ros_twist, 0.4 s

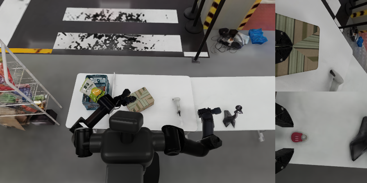R 308 -666 37, 5 -33 -94, -99 -14 -1, 47. L 475 -35 153, 42 -64 -65, -84 -54 0, 0. Camera -191 -44 1513, 48 -1 -88, -2 -100 0

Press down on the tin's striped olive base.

finished: true
